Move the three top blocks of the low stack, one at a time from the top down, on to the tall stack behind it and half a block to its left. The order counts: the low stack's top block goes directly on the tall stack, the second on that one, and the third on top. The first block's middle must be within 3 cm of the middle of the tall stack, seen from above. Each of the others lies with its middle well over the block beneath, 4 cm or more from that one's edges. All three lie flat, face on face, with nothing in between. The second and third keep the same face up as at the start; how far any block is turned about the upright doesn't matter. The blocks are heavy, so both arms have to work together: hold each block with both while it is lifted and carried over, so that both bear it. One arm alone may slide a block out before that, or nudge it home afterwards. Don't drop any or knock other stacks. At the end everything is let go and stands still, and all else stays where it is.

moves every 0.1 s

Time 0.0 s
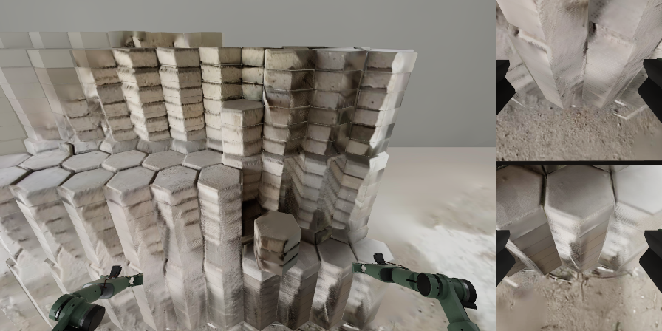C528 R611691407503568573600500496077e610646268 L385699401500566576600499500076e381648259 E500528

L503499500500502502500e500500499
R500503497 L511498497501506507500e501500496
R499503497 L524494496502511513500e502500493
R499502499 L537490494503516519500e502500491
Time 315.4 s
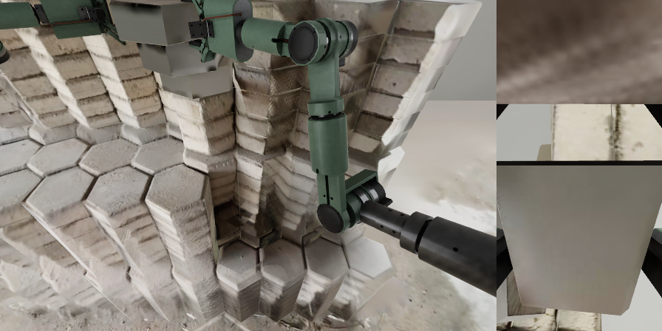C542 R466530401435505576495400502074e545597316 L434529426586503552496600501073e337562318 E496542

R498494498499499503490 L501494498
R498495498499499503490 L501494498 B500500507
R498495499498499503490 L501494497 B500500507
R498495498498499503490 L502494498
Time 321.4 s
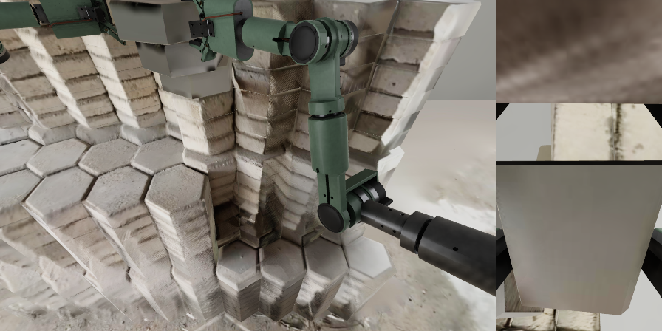C542 R466530401435505576495400502075e545597317 L434528426586503551496600500073e337562318 E496542

R498495499498500503490 L501494498
R497496498499499504490e507500506 L501494498
R497496498499499504490e509500509 L501494498
R499497499499499503490 L502497498
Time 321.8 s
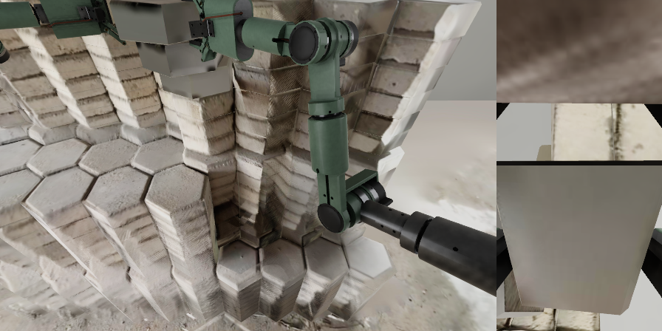C542 R467530401435504576495400502075e546597317 L434528426586503551496600500073e337562318 E496542

R499499499498499503490 L502502499
R499500499498500504490e515500513 L502503499
R499500499498500504490e519500517 L502503498
R499500499497499503490 L502501498
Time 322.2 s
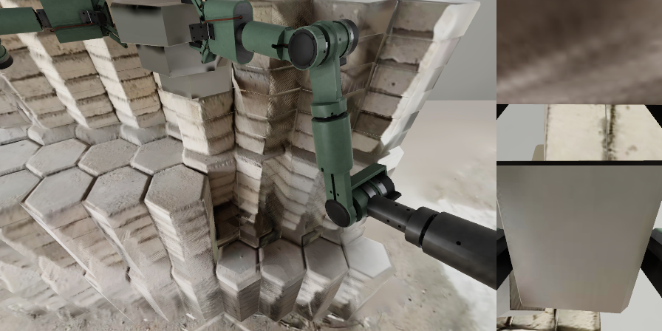C542 R467531401435504576495400501074e551598321 L434531426585502552498600499073e337564317 E496542

R499501500497499503490 L502501499 B500500507
R499502500498500504490 L502501499 B500500507
R499501499498500504490e513501509 L502500498
R498501499497499504490e515499512 L502500499
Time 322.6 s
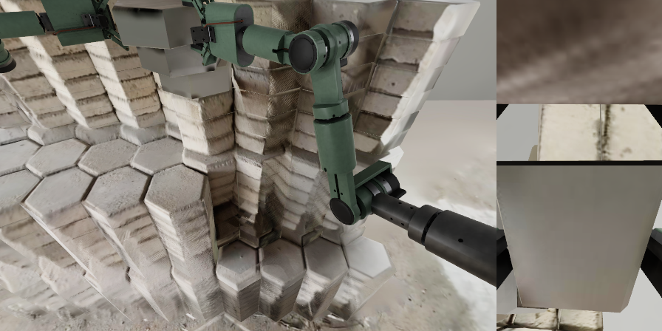C542 R467532401435503576495400500074e553599322 L434532426586502552499600499073e337565317 E496542

R498500500498499503490 L502499499
R499501500497500504490 L501500499 B500500506
R499503500497500504490 L501501499 B500500509
R499503500497499504490e507501504 L502502499 B500500510
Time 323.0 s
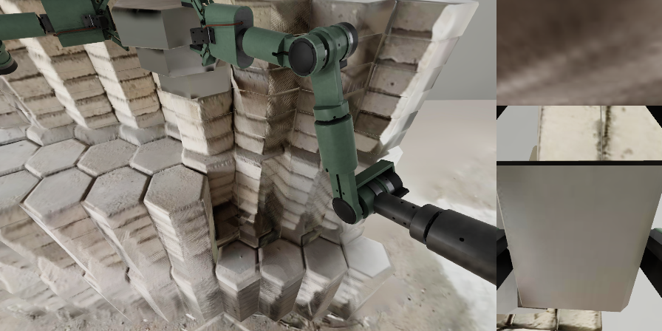C542 R466532401435502576496400499074e555599323 L434532427585501552499600500073e337566317 E496542

R499504501496499504490e508500506 L502502499 B500500509
R499504501496500503490 L502501499
R499504501496500503490 L502502499
R499505501496500504490 L502503499
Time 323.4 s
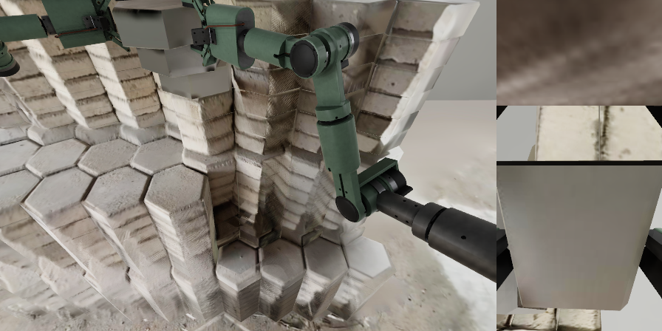C542 R467532401434501575496400498074e557600324 L434532427586500552500600500073e338566317 E496542

R499505500496500504490 L502503499 B500500506
R499506501496500503490 L501503499 B500500509
R499506501496500503514e506501503 L501502499500500501514 B500500508
R499504501496500504500e506500503 L502501499 B500500506
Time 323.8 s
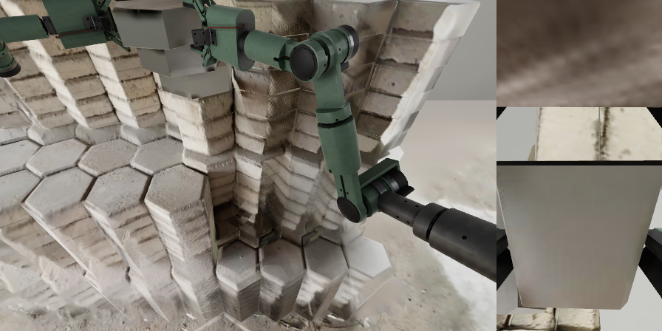C542 R467532401435499576497400497075e558600325 L435532427586500552500600500073e338567317 E496542

R499504501496500503500 L502500498
R499505500495499503500
R498506500495499503500
R499506501495500503500
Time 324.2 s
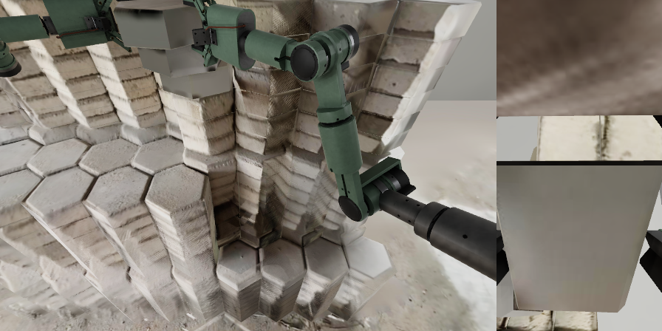C542 R467532401434499575496400496078e559600325 L435532426586500551500600501073e338566317 E496542

R499505500495500504500
R498505500495500504500
R499504500495500503500
R499504500495500503500
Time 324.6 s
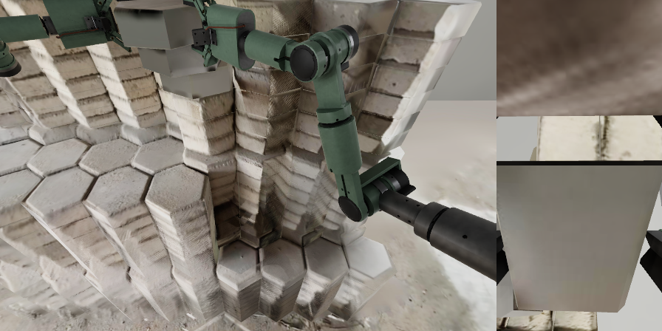C542 R467532401435499576496400496078e559600325 L435532426586500551500600501073e338566317 E496542

R499506501495500503500
R499506501495500504500
R498505500495499504500
R498504500495499503500
R499505500495500503500
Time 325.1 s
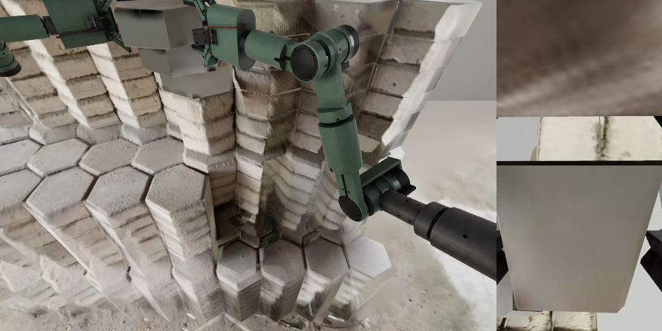C542 R467532401434499575496400495078e559600325 L435532426586500551500600501073e338566317 E496542

R499506500495500504500
R499506500495500504500
R498505500495500503500
R498505500495500503500
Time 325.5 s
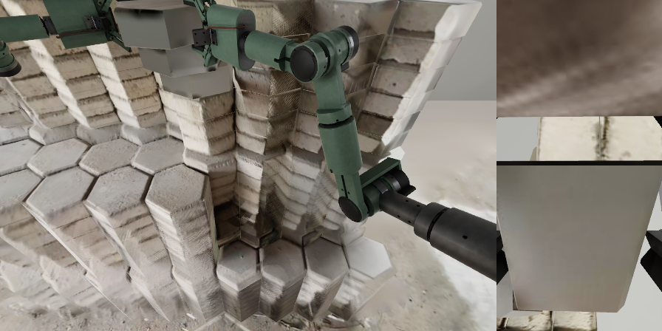C542 R467532401435499576497400495078e559600325 L436532426586500551500600501073e338566317 E496542

R499505500495500503500
R499505501495499503500
R498505500495499504500
R498505500494500504500
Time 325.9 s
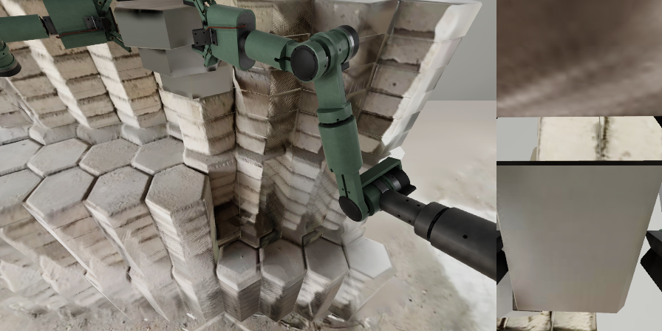C542 R467532401434499575496400495078e559600325 L436532426586500551500600501073e338566317 E496542

R499506500494500503500
R499506500495500503500
R499505501495500504500
R498505500495500504500
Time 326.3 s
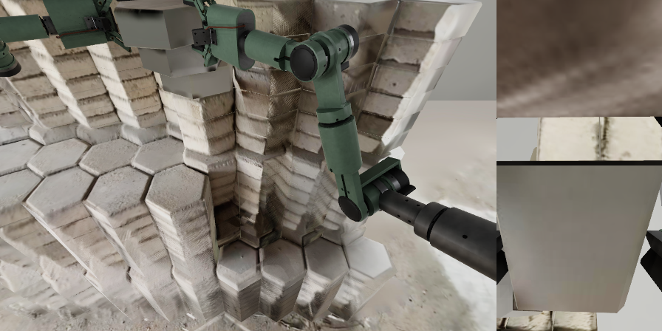C542 R467532401435499576496400495078e559600325 L436533426586500551500600501073e338566317 E496542

R499505499495499503500
R500504498495499503500
R501505498495500504500
R501505498495500504500
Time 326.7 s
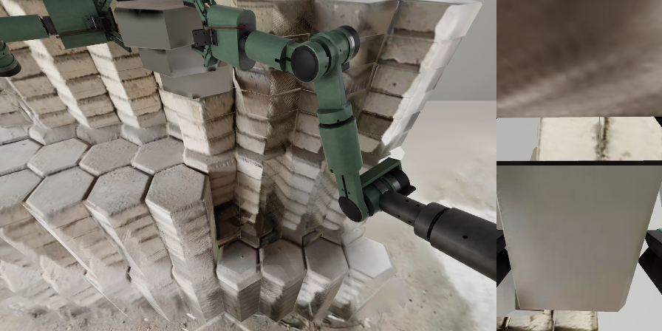C542 R467532401434499576497400496077e559601325 L436533426586500551500600501073e338566317 E496542

R500505498495500503500
R501505498495500503500
R501505499495500503500
R500506498495500503500
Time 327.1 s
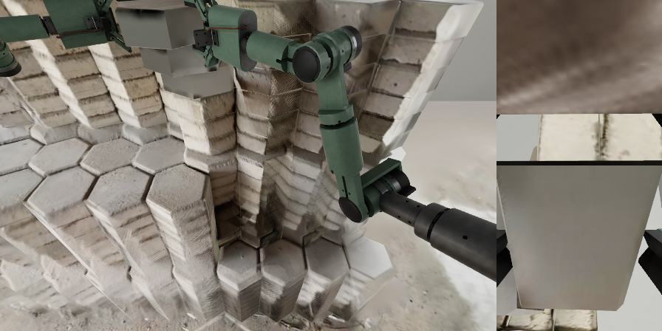C542 R468532400435499576496400495077e559601325 L436533426586500551500600500073e338566317 E496542

R500505499495499503500
R499505500495499504500
R499505500495500504500
R499506500495500503500
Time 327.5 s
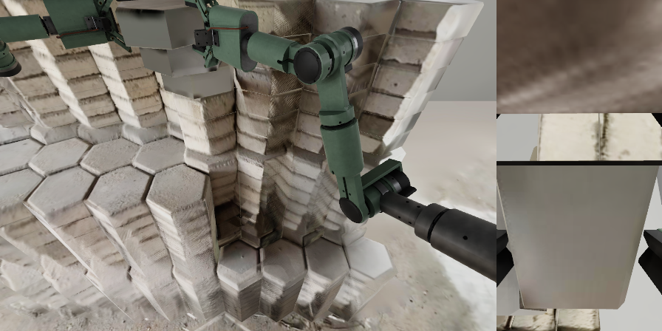C542 R468532400434499575499400497077e560601325 L436533426586500551500600500073e338566317 E496542

R499503500497500502500
hold
hold
hold
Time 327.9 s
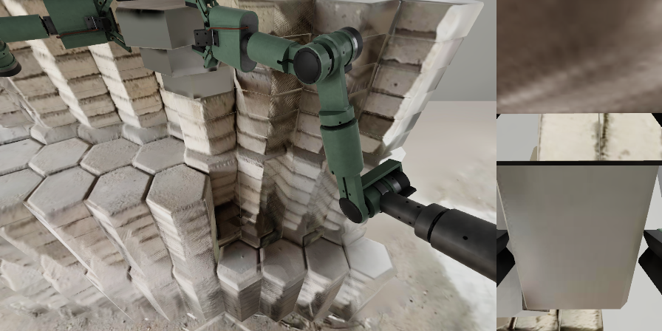C542 R468532400434499575500400499077e559601325 L436533426586500551500600500073e338566317 E496542

hold
R501500499 L499501500
R501499499 L499501500
R504499495 L494501497
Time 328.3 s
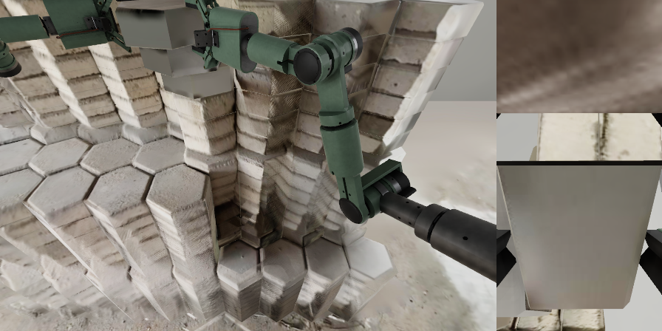C542 R468533399434499575500400499077e560602325 L436533425586500551500600500073e337567317 E496542

R508499491 L490501494
R508499490 L490501492
R507500489 L491500490
R507500488 L492501490
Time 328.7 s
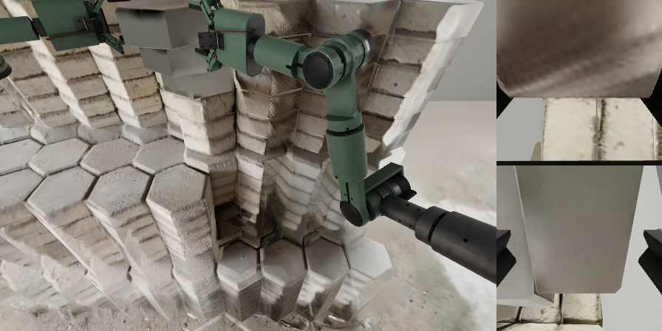C542 R471533394434499575500400499077e560603324 L432533421586500550500600500073e334567314 E496542

R504500492 L495501494
R503499492 L496500493
R503499488e502499501 L496500489
R503499486e502499501 L495501488
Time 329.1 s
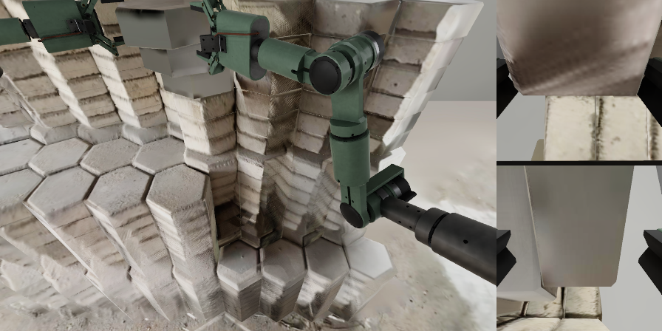C542 R473533390434499575500400500077e560604324 L430533418586500551501600500073e330568311 E496542

R503500487 L495501488
R504500487 L495501488
R503500489 L496500490
R502499489 L496500490
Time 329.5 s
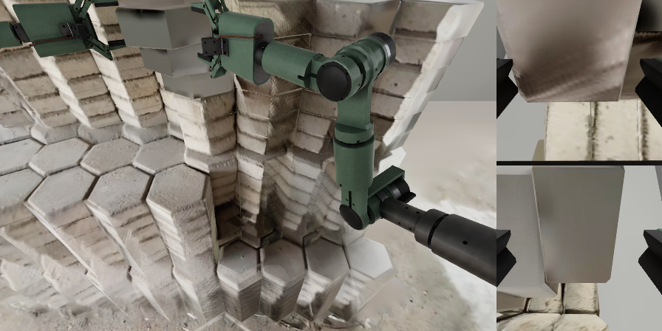C542 R474532385434499575500400499077e560604323 L428534413586501550499600500073e326568306 E496542

R503499487 L496500488
R503500486 L496500488
R503500487 L496500488
R503499487e500497502 L496500488
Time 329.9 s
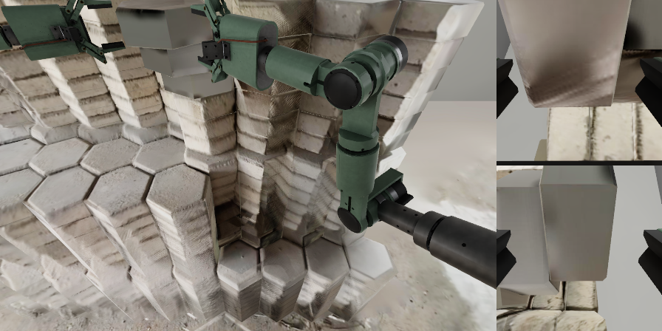C542 R475533379434499575500400500077e559605322 L426534407586501550499600501073e323568302 E496542

R503499488e500497502 L496500489
R502499490 L497500491
R501499495 L498499495
R501499495 L498499495
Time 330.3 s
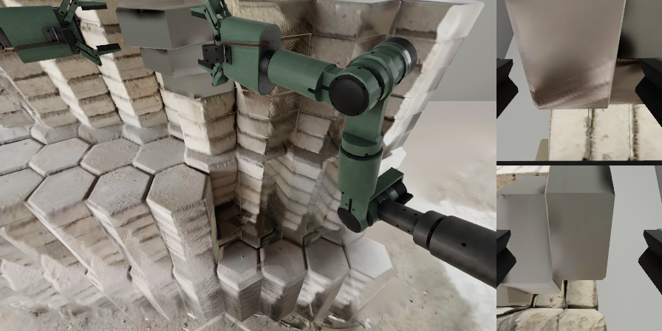C542 R476533375434500576500400500077e558605322 L425534404586501550499600500073e320568299 E496542

R502499492 L498500493
R502499492 L498500494
R501499493 L498500494
R501500494 L498499494
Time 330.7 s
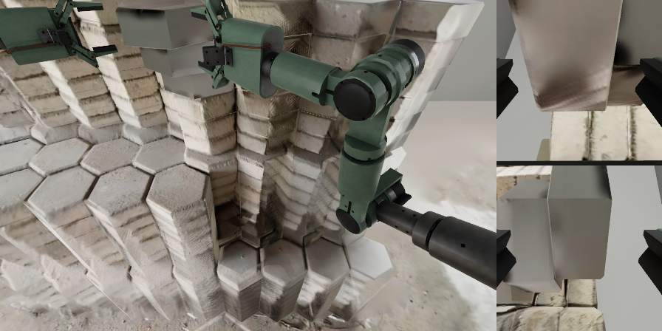C542 R476533372434500575500400500077e558605321 L424534401586501550499600500073e319568297 E496542

R501500494 L498499495
R501499495e501496503 L498500496
R501499496e501496504 L499500496
R502499496 L499500496
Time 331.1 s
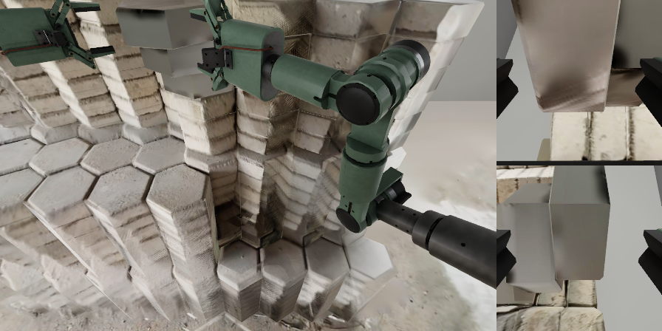C542 R476533370434500575500400500077e558605322 L424534399586501550499600500073e318568295 E496542

R501499495 L499499496
R501499496 L499499497
R501499496 L498499496
R501499496 L498500496
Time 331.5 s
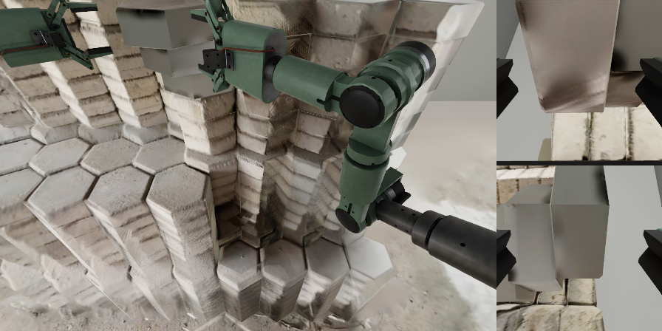C542 R477533369434500575500400500077e557604321 L423534398586501550499600500073e317568294 E496542

R501499495 L499500496
R501499495 L499499496
R501500496 L499499497
R501500496 L499500497
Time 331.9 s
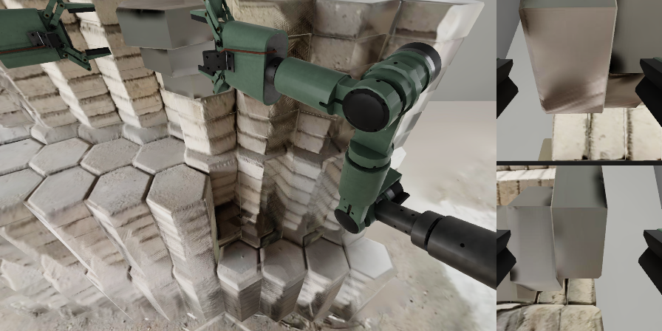C542 R477533367434499575500400499077e557604321 L423534396586501550499600500073e316568292 E496542

R501499498 L499500498
hold
hold
hold
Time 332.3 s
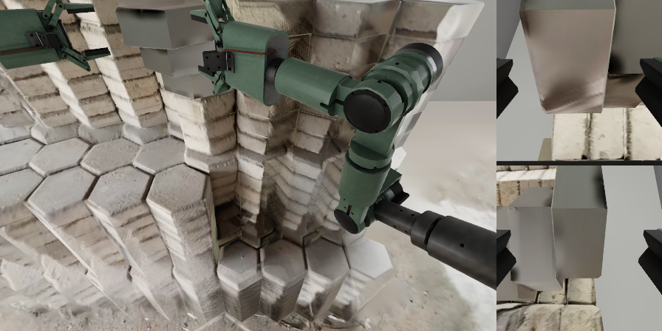C542 R477533366434500575500400499077e556604321 L423534396586501550499600500073e315568292 E496542

hold
hold
hold
hold
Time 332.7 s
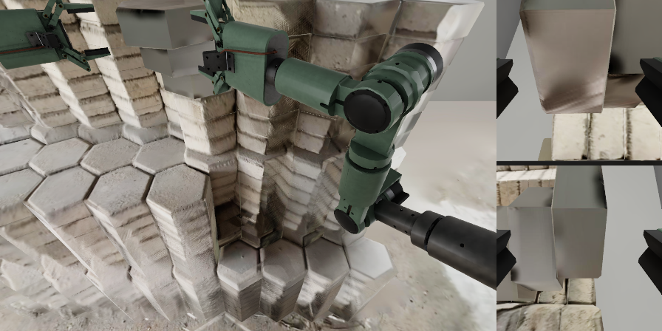C542 R477533366434500575500400499077e556604321 L423534396586501550499600500073e315568292 E496542

hold
hold
hold
hold
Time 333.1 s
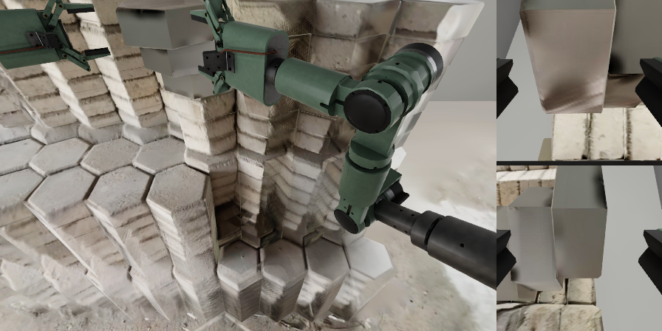C542 R477533366434500575500400499077e556604321 L423534396586501550499600500073e315568292 E496542

done
